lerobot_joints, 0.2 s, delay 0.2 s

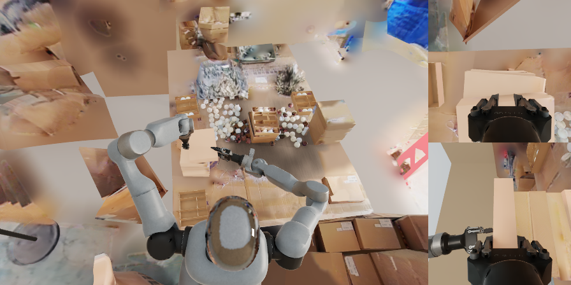R joints -10 57 -64 73 144 -23 -31, 555 88 208, 32 95 0, -1 0 -100, 46. L joints 119 64 -51 -88 110 -26 -37, 561 240 220, 16 3 -99, 98 15 16, 33. Camera -108 40 1422, 51 3 -86, 7 -100 0
{"right_j1.pos": -9.7, "right_j2.pos": 57.2, "right_j3.pos": -64.1, "right_j4.pos": 73.1, "right_j5.pos": 143.8, "right_j6.pos": -22.9, "right_j7.pos": -31.0, "right_grip.pos": 45, "left_j1.pos": 119.5, "left_j2.pos": 63.9, "left_j3.pos": -50.8, "left_j4.pos": -87.9, "left_j5.pos": 109.7, "left_j6.pos": -26.4, "left_j7.pos": -37.3, "left_grip.pos": 32}

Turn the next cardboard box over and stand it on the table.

{"right_j1.pos": -9.7, "right_j2.pos": 57.2, "right_j3.pos": -64.1, "right_j4.pos": 73.1, "right_j5.pos": 143.8, "right_j6.pos": -22.9, "right_j7.pos": -31.0, "right_grip.pos": 0, "left_j1.pos": 119.5, "left_j2.pos": 63.9, "left_j3.pos": -50.8, "left_j4.pos": -87.9, "left_j5.pos": 109.7, "left_j6.pos": -26.4, "left_j7.pos": -37.3, "left_grip.pos": 33}
